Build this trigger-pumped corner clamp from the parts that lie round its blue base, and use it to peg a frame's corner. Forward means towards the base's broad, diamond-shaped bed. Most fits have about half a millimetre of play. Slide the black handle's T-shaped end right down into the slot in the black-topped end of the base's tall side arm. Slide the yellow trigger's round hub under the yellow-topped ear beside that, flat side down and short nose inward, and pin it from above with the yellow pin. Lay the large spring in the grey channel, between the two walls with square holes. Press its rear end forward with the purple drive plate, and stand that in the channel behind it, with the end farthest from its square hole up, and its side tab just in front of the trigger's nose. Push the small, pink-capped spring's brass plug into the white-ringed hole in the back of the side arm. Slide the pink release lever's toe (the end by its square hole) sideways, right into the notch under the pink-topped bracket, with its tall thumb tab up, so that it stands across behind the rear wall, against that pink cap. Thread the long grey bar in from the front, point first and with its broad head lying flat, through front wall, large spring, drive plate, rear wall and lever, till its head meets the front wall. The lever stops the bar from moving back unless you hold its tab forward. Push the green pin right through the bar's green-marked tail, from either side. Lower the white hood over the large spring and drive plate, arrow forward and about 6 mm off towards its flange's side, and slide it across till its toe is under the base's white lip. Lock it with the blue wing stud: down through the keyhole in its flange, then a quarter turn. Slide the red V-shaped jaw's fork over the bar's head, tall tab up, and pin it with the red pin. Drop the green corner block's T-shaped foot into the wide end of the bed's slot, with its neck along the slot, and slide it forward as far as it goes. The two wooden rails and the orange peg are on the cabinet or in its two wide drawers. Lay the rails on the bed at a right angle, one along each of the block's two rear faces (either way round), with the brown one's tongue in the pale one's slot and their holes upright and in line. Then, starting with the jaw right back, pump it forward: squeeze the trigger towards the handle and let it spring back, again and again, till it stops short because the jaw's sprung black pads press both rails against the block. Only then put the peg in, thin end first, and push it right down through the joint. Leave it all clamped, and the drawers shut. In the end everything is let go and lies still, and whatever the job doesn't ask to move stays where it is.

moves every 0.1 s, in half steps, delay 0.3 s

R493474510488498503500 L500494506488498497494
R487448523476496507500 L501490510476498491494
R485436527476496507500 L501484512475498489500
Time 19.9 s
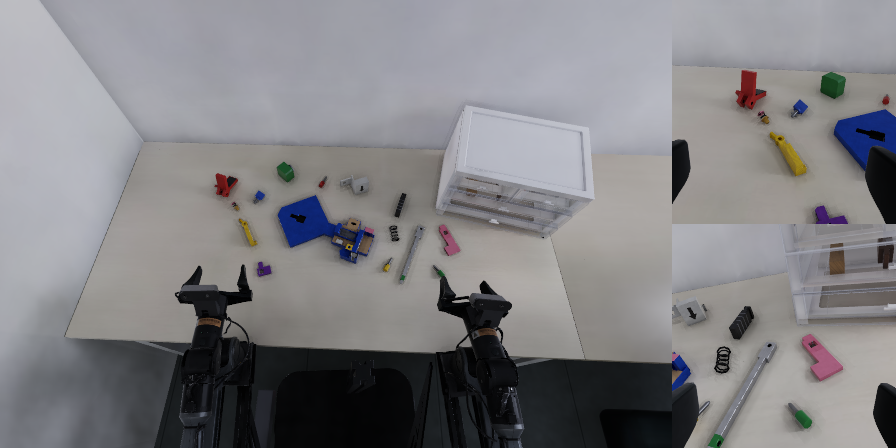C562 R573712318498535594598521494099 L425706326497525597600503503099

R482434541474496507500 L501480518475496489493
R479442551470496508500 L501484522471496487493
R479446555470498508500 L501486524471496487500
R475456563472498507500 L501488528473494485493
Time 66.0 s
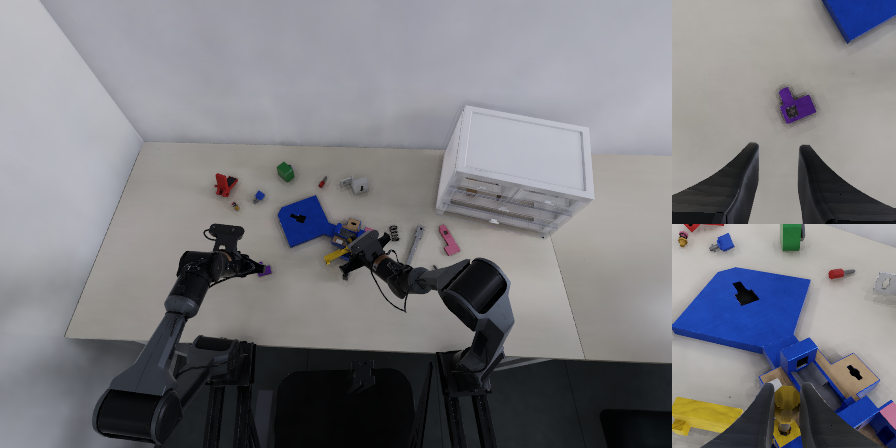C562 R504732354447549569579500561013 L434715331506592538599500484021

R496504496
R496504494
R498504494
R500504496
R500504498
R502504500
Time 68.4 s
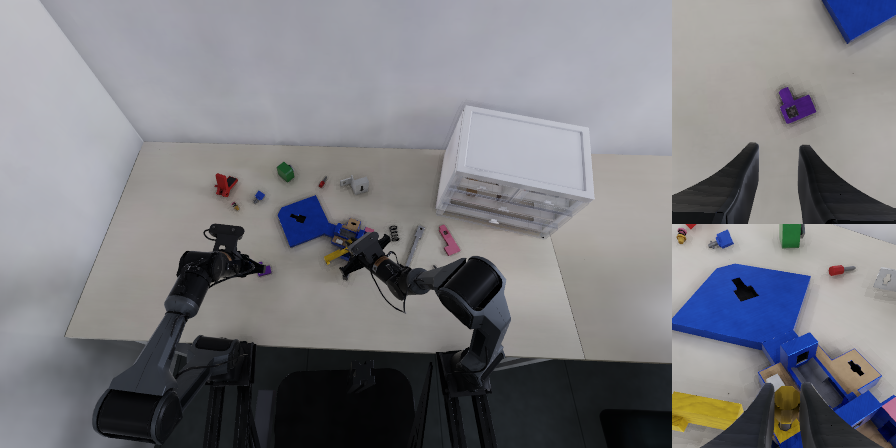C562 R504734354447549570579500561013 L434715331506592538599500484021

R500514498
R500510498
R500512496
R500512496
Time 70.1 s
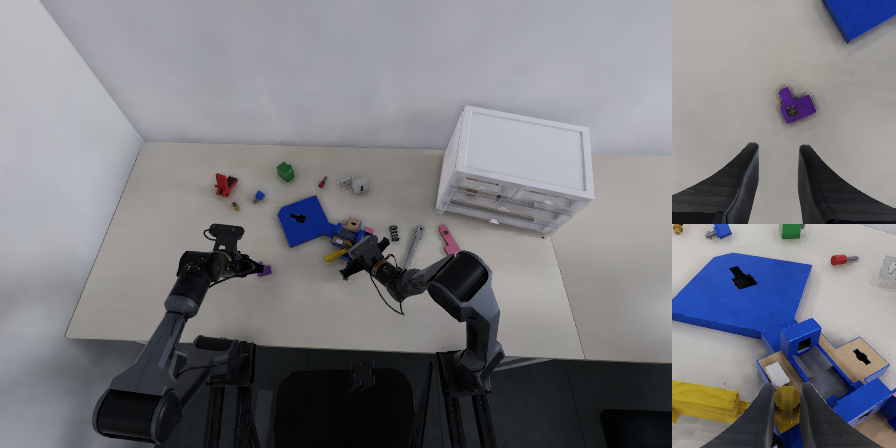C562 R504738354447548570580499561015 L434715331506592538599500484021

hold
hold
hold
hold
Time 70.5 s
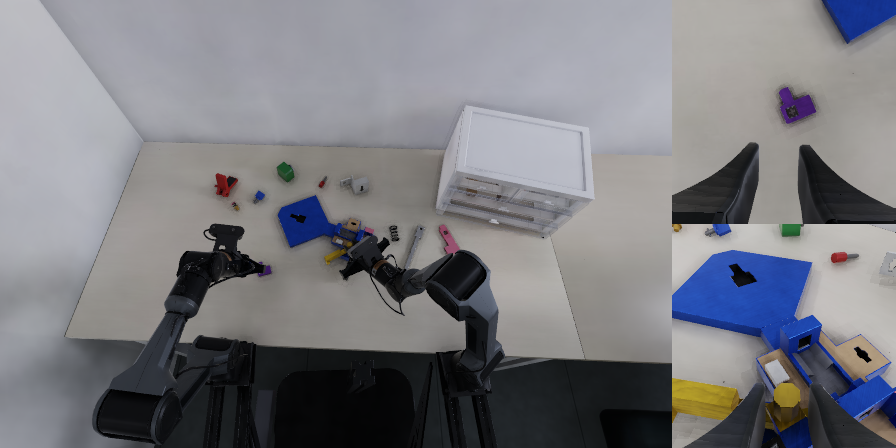C562 R504739354447548570580499561023 L434715331506592538599500484021

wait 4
R513488485 L503520518488490497500
R525480471 L506538536476478495500
R538476468490504499500 L509556550470468494505
R545478474482508497500 L511564556468464494505
R533490482484506497500 L508544540480476497500
R545500486476510495500 L508548536482478499500
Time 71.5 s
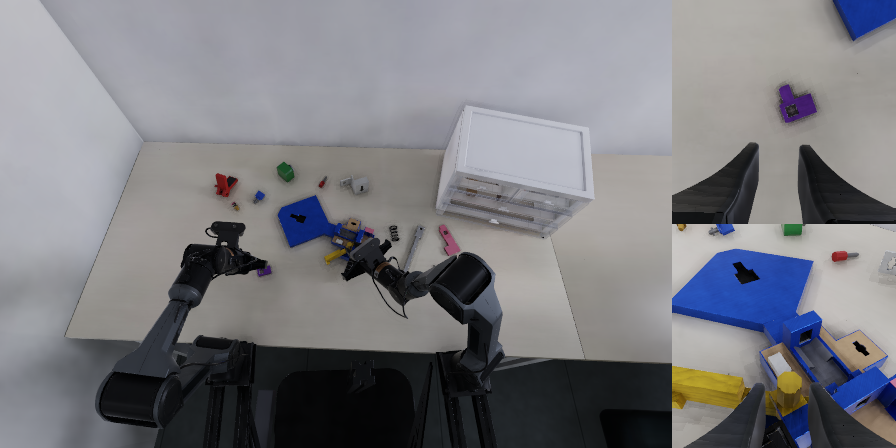C562 R506737351447548570579499561023 L435719334505595530600498491022

R555502485470514492500 L510558536478474499500
R549504487472512493500 L508552532482478501500
R551506485470514492500 L507558528482478501505
R557504485469516490500 L507568528480476503505
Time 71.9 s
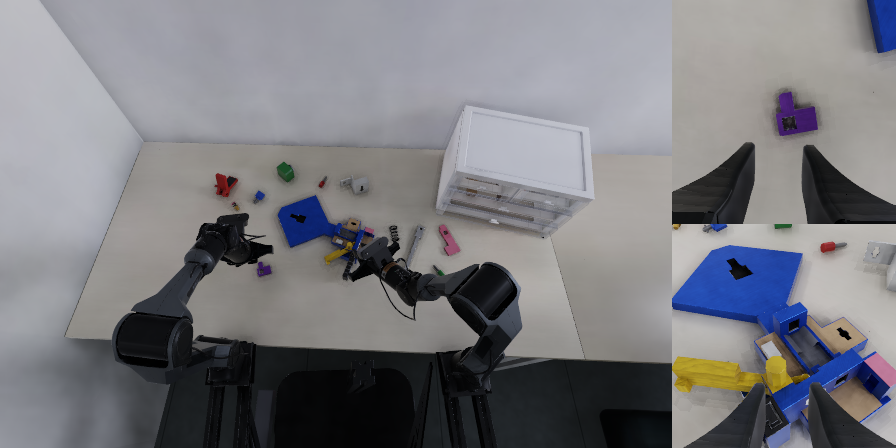C562 R511733349450554567582504557023 L436728339503599516600495508026

R551502485473514489500 L507564524480480503500
R550502497471516489500 L505538516488488503500
R551500509467520488500 L503514510496496502500
R547504528463524486507 L502504508
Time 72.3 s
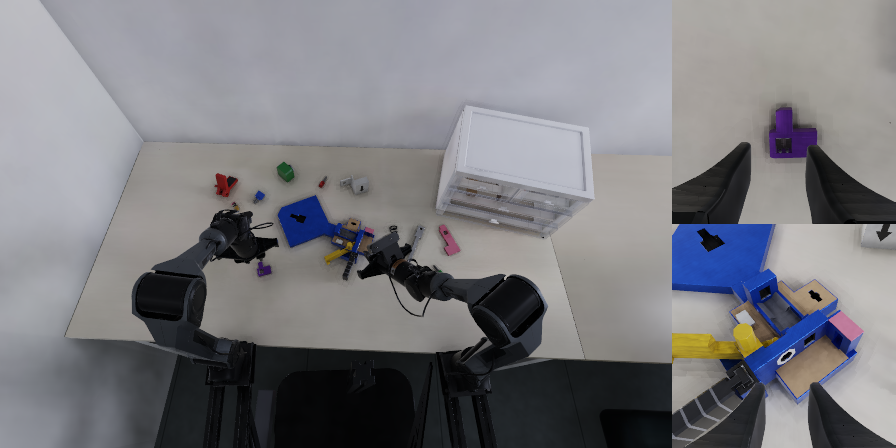C562 R519734347457565562586508551023 L437737343502600505598497521030

R544510538461524484507 L502502506
R539518550461526484510 L500502506
R539528556461528480507 L500502506
R530524535471518485500 L500502504
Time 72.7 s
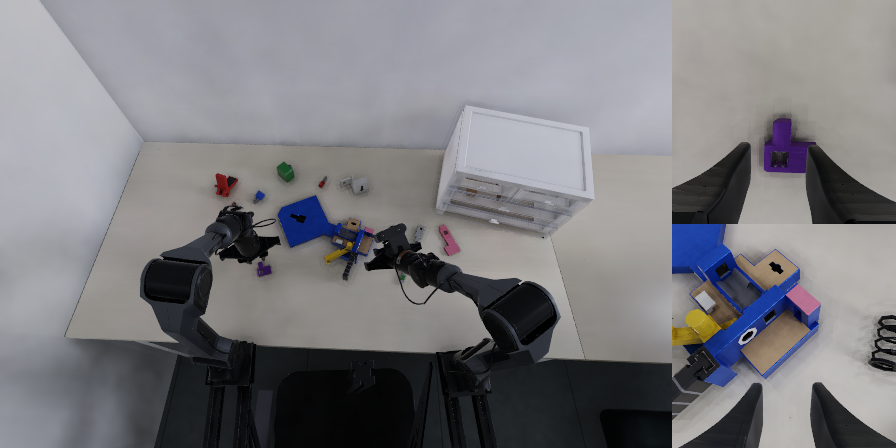C562 R527734349468578553591510539027 L437742344501600500596499528030

R534520530475518485506
R535520528477516485506
R536518532477518487500
R529514521481514489500
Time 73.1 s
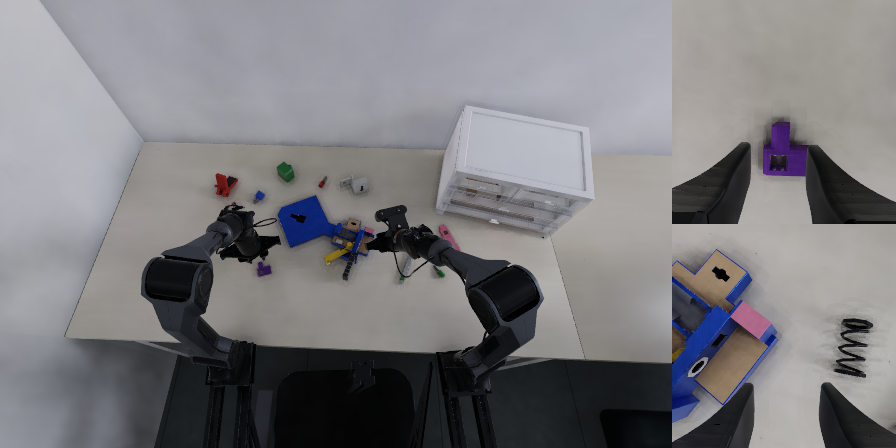C562 R531736357481589542596509525037 L437742345501600500596499527030

R527512515484512491507
R527510511486510491507
R527510513488510491500
R527508511488510493500
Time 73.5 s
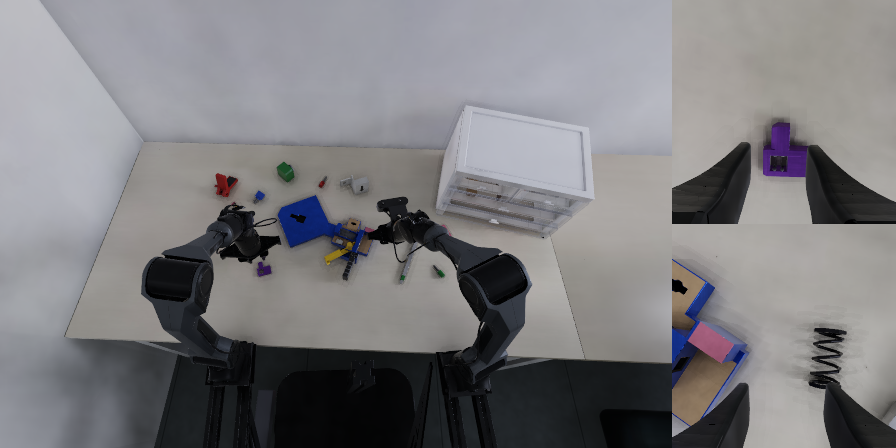C562 R534738362488593536598506518041 L437742345500600500596500527030

R524508509488510493500
R524508509488510493500
R522508509488510493500
R520506505490508493500
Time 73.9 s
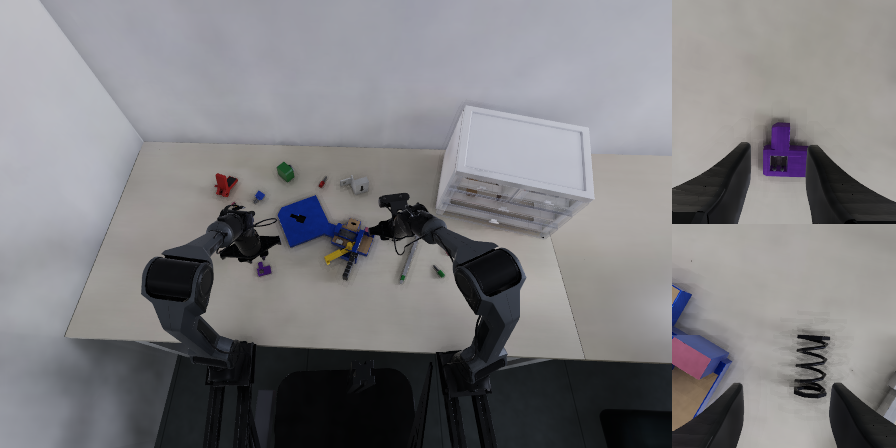C562 R537740364493595531599503513047 L437742345500600500596500527030

R518504501492504494500
R514502499494504496500
R512502497496502496500
R512502497
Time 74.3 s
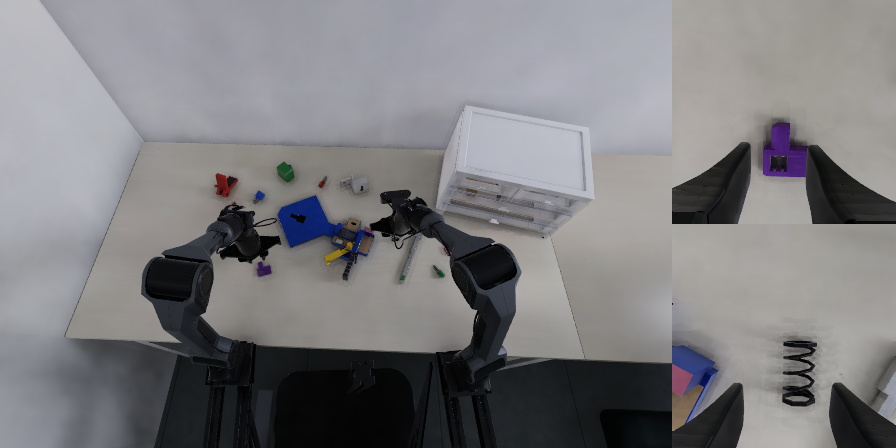C562 R538740366496596528600502509047 L437742345500600500596500527030

R510502497
R510502497
R506502498
hold
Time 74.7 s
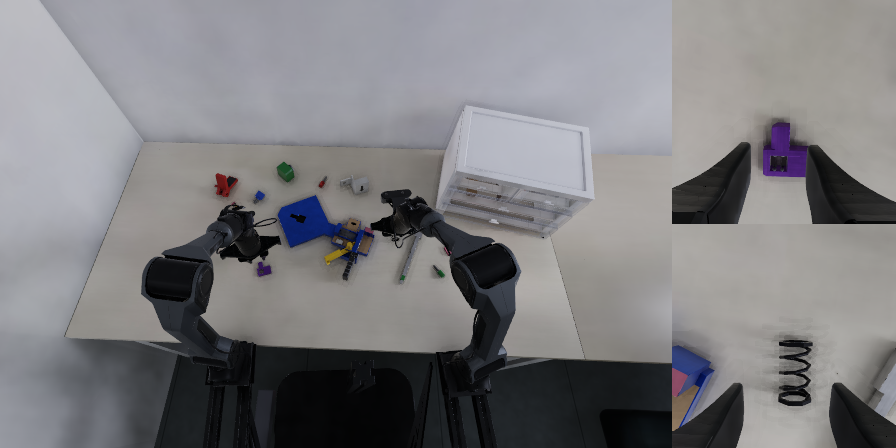C562 R539740366497596526600501509047 L437742345500600500596500527030

hold
hold
hold
R500516506
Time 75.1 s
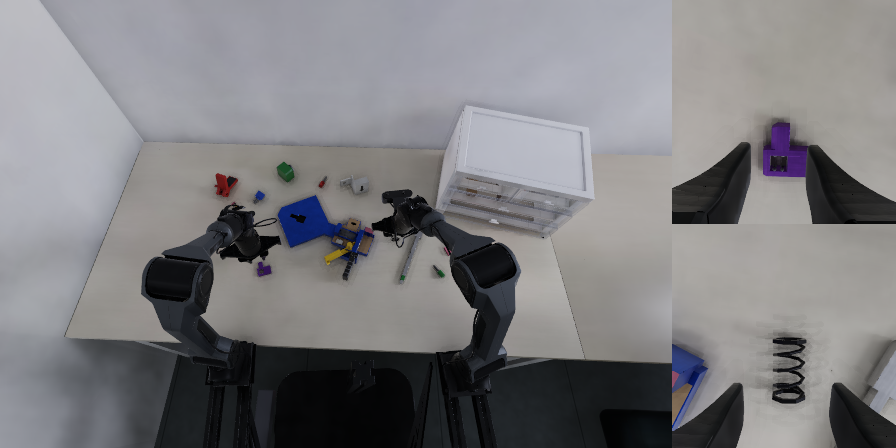C562 R540741366498597525600500508047 L437742345500600500596500527030

R501528512
R501530514
R499524516
R495518518506498502500
R495516518506498502500
R495510514506500502500
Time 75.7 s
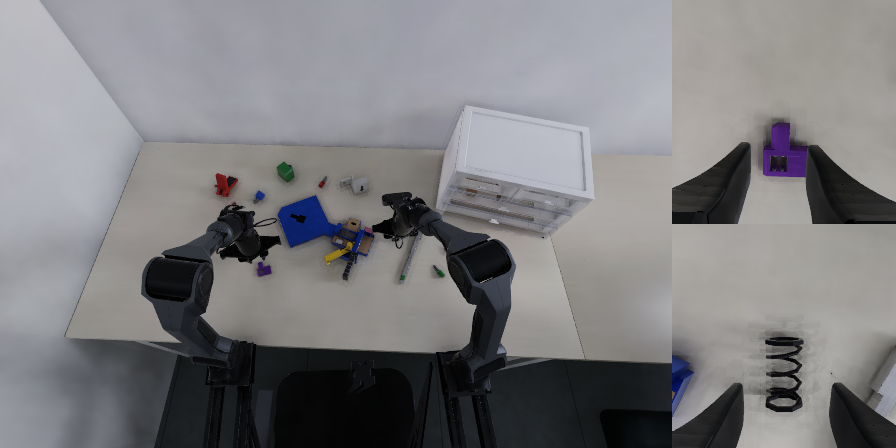C562 R541745366499597523600499508047 L437742345500600500596500527030

R495508514506500504500
R495508514504500504500
R495512512
R495514510
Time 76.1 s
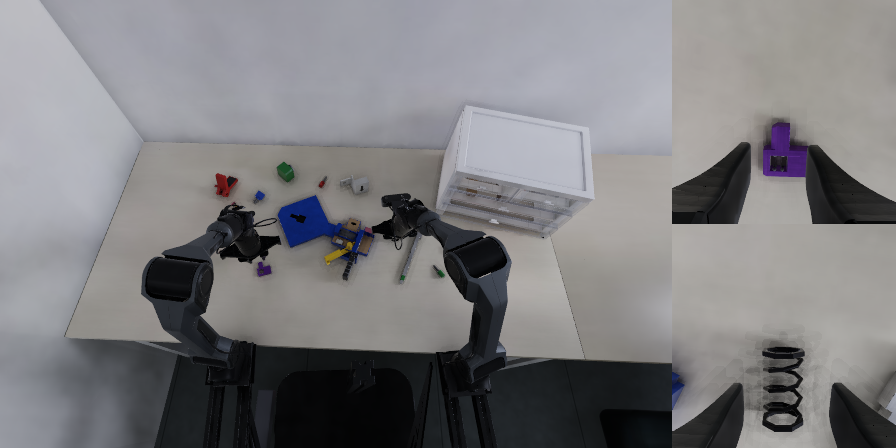C562 R541748367499597524600499508047 L437742345500600500596500527030

R493508510
R493502510
R493498510506500504500
R492496508506500504500
